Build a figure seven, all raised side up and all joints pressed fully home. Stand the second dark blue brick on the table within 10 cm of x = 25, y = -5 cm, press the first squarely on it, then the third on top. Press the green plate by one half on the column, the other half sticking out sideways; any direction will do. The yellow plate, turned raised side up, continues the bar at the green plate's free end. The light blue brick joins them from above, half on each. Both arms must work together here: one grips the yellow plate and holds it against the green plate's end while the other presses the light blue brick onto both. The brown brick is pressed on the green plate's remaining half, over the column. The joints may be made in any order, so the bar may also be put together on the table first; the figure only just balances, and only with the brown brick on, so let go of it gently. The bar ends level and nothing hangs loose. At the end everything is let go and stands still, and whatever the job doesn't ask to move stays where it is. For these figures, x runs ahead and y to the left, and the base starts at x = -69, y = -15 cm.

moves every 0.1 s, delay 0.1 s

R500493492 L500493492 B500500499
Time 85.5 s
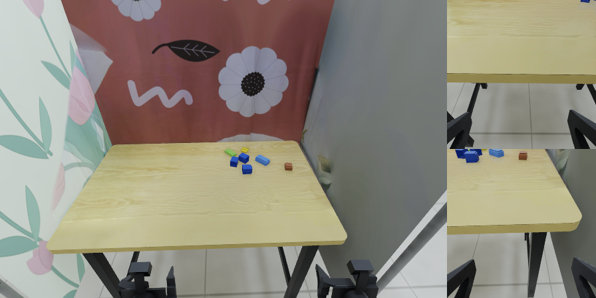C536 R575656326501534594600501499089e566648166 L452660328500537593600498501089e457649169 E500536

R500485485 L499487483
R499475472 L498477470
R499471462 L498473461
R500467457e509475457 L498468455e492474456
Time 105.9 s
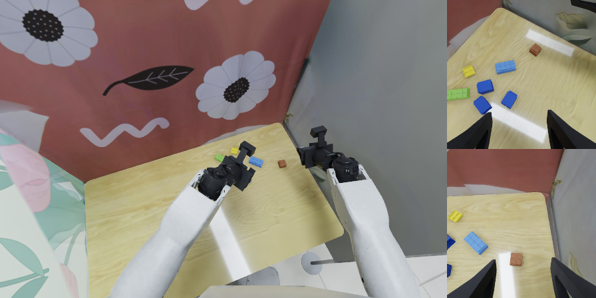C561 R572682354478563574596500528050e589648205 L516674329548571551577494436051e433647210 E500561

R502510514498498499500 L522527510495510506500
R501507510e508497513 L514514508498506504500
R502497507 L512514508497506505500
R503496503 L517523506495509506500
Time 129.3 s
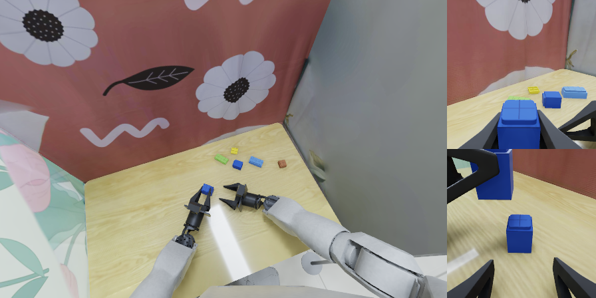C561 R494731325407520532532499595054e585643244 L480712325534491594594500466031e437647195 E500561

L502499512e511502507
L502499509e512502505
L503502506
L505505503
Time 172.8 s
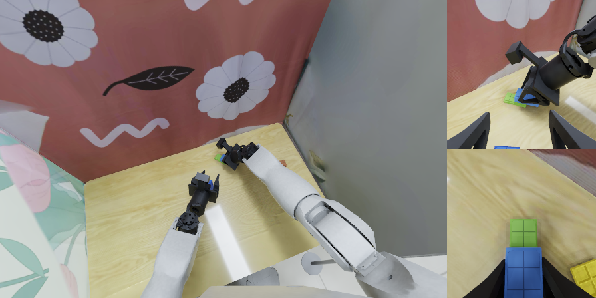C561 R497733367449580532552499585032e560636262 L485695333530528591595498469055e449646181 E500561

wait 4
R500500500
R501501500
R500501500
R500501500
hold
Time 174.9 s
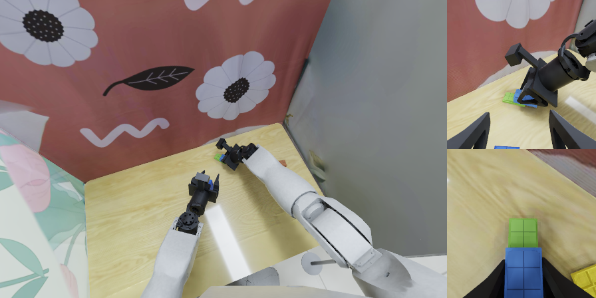C561 R496735368449579532552499586031e558635264 L485695333530528591595498469055e449646181 E500561

R503506497
R503504497
R503504496
R503503497
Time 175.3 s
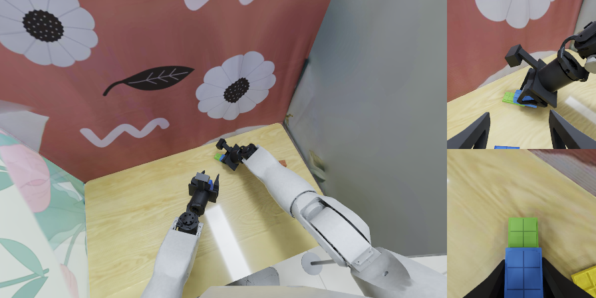C561 R496736368448579533552498586032e557635264 L485695333530528591595498469055e449646181 E500561

R503503497
R503502498
R503502498
R501501498
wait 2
R501494499
R501487499
R504476498500501501490
R505466500500501503490
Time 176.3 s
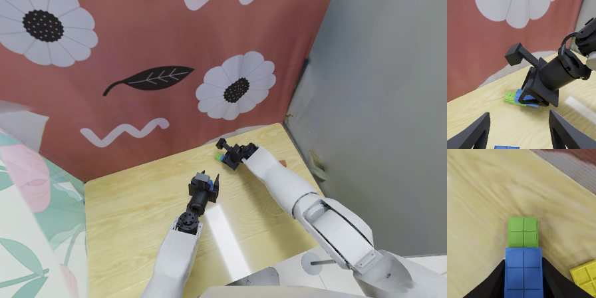C561 R497733367450581532553499585032e559636262 L485695333530528591595498469055e449646181 E500561

R503473500500500503490
R513476501498503507490
R520472500495505512490
R520479498496504510490
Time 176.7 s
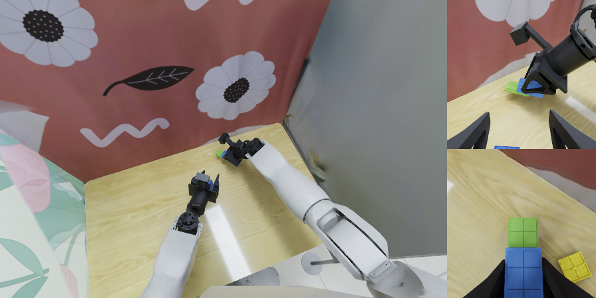C561 R499723367446578531555505584032e567639257 L485695333530528591595498469055e449646181 E500561

R526482500496505510490 L505502509497500501500
R526478498494506514490 L510504518494499502500
R515483497497504510490 L509500517496499501500
R516486499498503507490 L513496523496499501500
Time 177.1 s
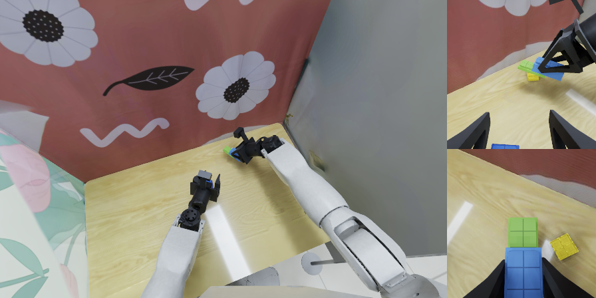C561 R509715366436571530559520578032e575640253 L486698335529535589595498470055e451647185 E500561

R516482500497504510490 L516503528492499502500
R515479499496504512490 L519504531492498502500
R519481500496505510490 L519502535493498502500
R521482500496505509490 L519507533492498502500
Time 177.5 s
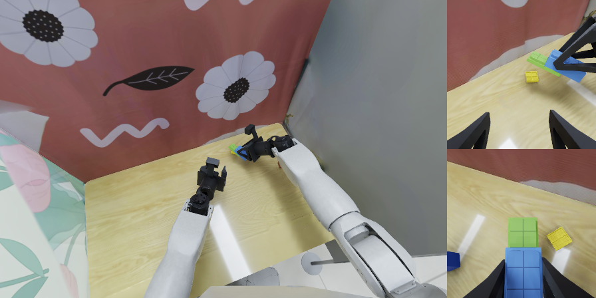C561 R515710366430564530560532573032e579641249 L492701345526545585596498472055e456649195 E500561

R519481499497504510490 L518511533491498502500
R511487499498502507490 L513505523495499501500
R512487499498503507490 L513507522496499501500
R515482500497504510490 L514515522494498502500e507498533
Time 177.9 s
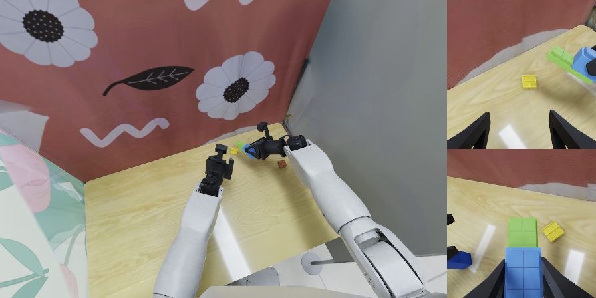C561 R522705365425558531561542568032e583642246 L498705355523554581597498474055e463650209 E500561

R518480500497505511490 L515523526491498503500e508497541
R514487500498503506490 L513508521496500501500
R513487499498502506490 L509505522497499501500
R512483500498503508490 L509512519495499501500
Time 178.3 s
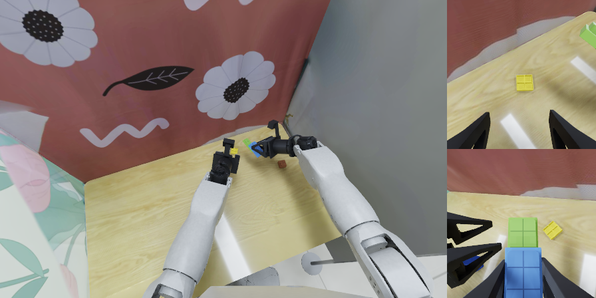C561 R529701365421552532559552562032e585642244 L503712363520562576597499476055e466649220 E500561

R512483501498504508490 L510518517494499501500
R510487500499503507490 L510509518496499501500
R507489500499501505490 L508504515e499495523
R506490500500501504490 L506503512498499500500e496496519
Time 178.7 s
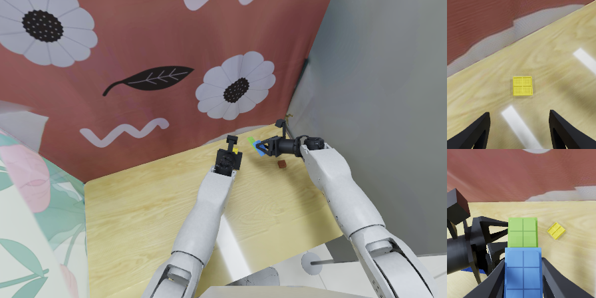C561 R532697365418546534556559557032e587643242 L506719368517568572597499477055e469648229 E500561

R506489502500501504490 L502504509
R505490502500501504490 L498504508498498501500
R505491501500501503490 L501504506
R505491501500501503490 L504503506498499500500e497496512
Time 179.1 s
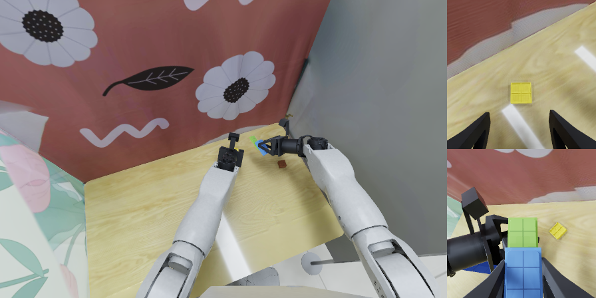C561 R534695365416543534555562556032e587643241 L507721371516570570597500478055e469646235 E500561

R505492500500501503490 L506501508e496496514
R505491501500501503490 L504500509499501500500
R503492502 L498499507
R501493502 L498498503
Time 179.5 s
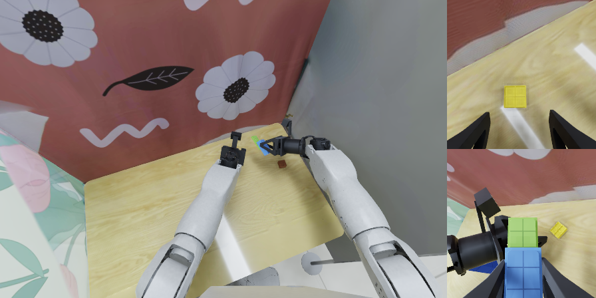C561 R536694364416542534554565554032e588643241 L510723373516571568598499478055e469645239 E500561

R501493502 L500498502
R501494502
R500494502
R500493502 L500498500
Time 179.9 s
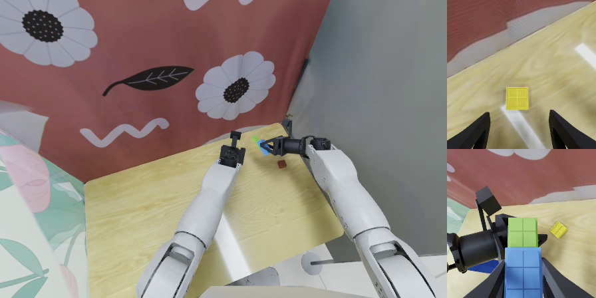C561 R536694364416541534554565554032e588643241 L509723373516571568598500478055e469645240 E500561

R501494502 L500498501
R501496501
hold
L501498500
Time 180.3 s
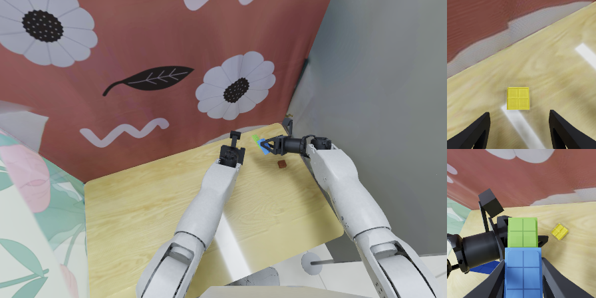C561 R536693365415541535553565554032e588643241 L509723374516571568598500478055e469645240 E500561

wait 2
L500506502
L500512505
L500517509500499500500
L503515511
L505512511
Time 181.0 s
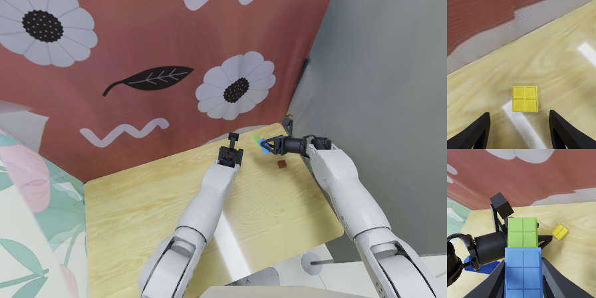C561 R536693365415541535553565554032e588643241 L507729375514572568598500480055e470644244 E500561

L505505507e498494515
L504503507e497494514
L500505508
L495507507
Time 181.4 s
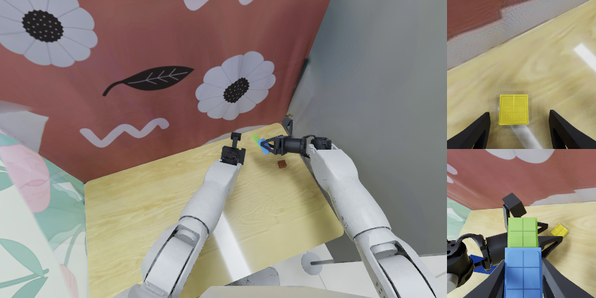C561 R536693365415541535553565554032e588643241 L510733378516571568598498479055e471641250 E500561

L499502506
L502501506
L504502506
L505501505
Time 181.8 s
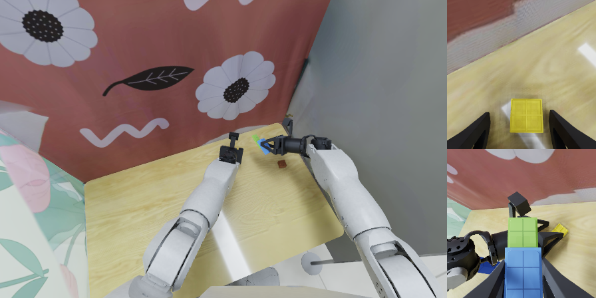C561 R536693365415541535553565554032e588643241 L508735380514572568598500480055e472639254 E500561

L504500504
L504500504e497495509
L503500502e496496506
L500498503
